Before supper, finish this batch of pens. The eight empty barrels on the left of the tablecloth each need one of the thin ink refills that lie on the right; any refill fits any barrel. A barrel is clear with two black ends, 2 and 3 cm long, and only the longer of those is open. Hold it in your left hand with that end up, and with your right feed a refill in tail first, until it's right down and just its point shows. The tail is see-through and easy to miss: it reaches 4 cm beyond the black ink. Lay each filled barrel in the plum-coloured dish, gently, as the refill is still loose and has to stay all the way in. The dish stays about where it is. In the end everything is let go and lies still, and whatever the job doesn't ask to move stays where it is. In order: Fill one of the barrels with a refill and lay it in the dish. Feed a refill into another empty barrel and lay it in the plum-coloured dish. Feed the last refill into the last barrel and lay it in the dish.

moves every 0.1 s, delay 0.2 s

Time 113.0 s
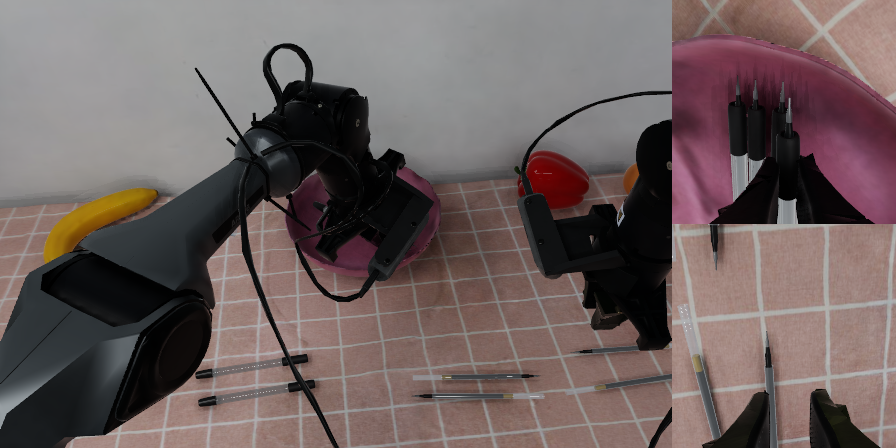C545 R560622334499600509496491600017 L505627369520595523437531428009

R506507496493499499500 L498507497498503501500
R507508496493499499500 L498507497
R507509496492499499500 L498508498
R506508496493499499500 L498506498
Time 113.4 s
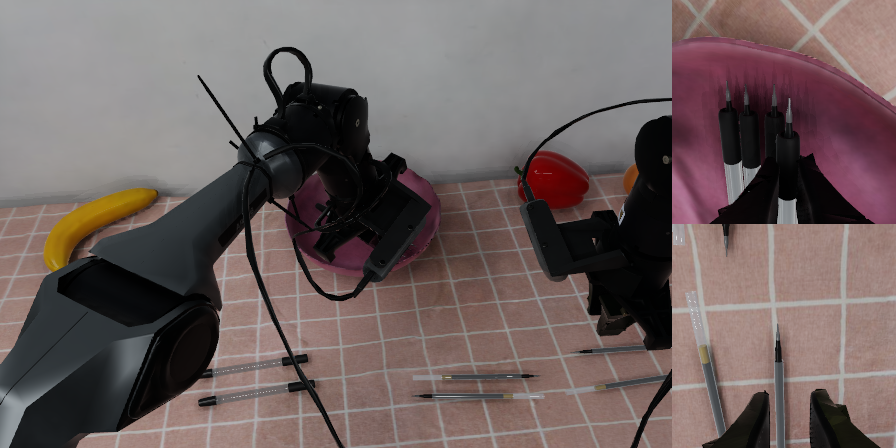C545 R562624334500600504494496600017 L505629369520596521435529429009

R505505496495500499500 L498505499
R504503496496500499500 L499504499
R503502496497500499500 L499503499
R503502496497500499500 L499503499
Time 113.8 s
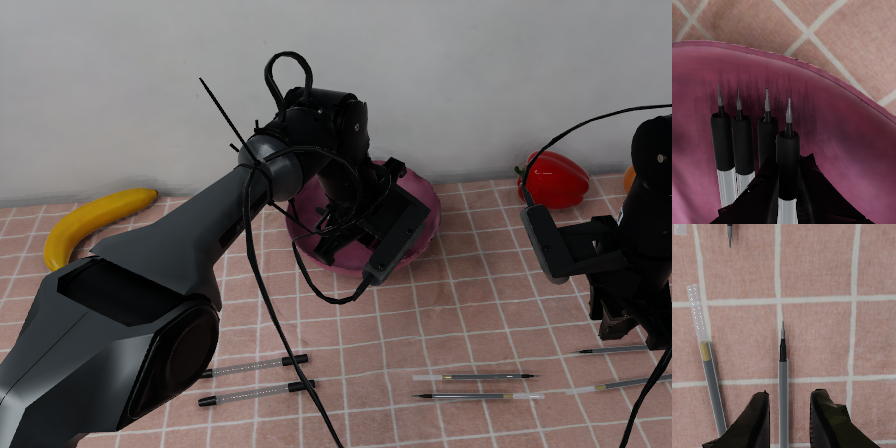C545 R562626334500600500494500600017 L505629369520596521435529429009

R504502496497500499500 L499503499
R503502497 L499503499
R502501498 L499503499
L499502499
